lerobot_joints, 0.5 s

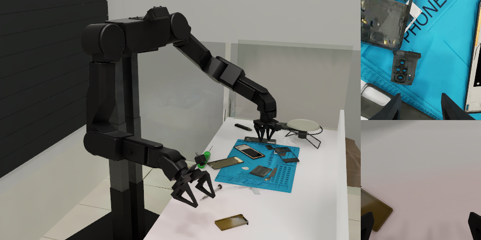R joints -6 10 0 -86 -1 1 34, 607 -275 123, 84 -8 -53, 0 -99 15, 99. L joints 17 -50 -29 64 44 -31 -65, 469 461 47, 1 -2 -100, -49 -87 1, 42. Torso joints 20. Base. Camera 1217 -1219 797, -56 75 -34, 80 60 0
{"right_j1.pos": -5.5, "right_j2.pos": 9.7, "right_j3.pos": 0.3, "right_j4.pos": -86.4, "right_j5.pos": -0.9, "right_j6.pos": 0.9, "right_j7.pos": 34.1, "right_grip.pos": 99, "left_j1.pos": 16.8, "left_j2.pos": -49.6, "left_j3.pos": -28.7, "left_j4.pos": 63.8, "left_j5.pos": 44.3, "left_j6.pos": -30.7, "left_j7.pos": -64.9, "left_grip.pos": 42, "t1.pos": 20.0, "forward.pos": 0.0, "left.pos": 0.0, "turn_left.pos": 0.0}

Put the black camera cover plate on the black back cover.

{"right_j1.pos": -5.5, "right_j2.pos": 9.7, "right_j3.pos": 0.3, "right_j4.pos": -86.4, "right_j5.pos": -0.9, "right_j6.pos": 0.9, "right_j7.pos": 34.1, "right_grip.pos": 99, "left_j1.pos": 23.8, "left_j2.pos": -48.7, "left_j3.pos": -34.0, "left_j4.pos": 56.7, "left_j5.pos": 37.3, "left_j6.pos": -42.7, "left_j7.pos": -58.6, "left_grip.pos": 43, "t1.pos": 20.0, "forward.pos": -0.1, "left.pos": 0.0, "turn_left.pos": 0.0}
